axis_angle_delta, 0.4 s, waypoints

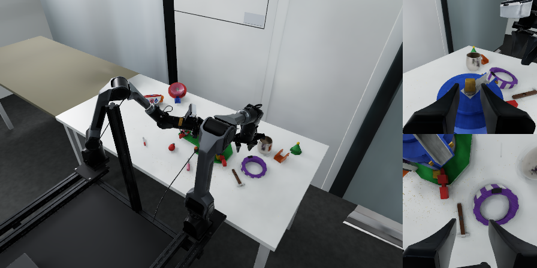R 372 -267 140, 12 12 -99, 70 -71 -1, 44. L 393 -65 152, 62 -75 -23, -77 -63 -2, 29. Camera -458 -636 948, 63 45 -63, 59 -81 1

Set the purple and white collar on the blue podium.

right position: 0.7 -1.4 -7.1; rotation: -0.53 0.58 0.62 10.8; gripper: 4.4
left gripper: 2.9
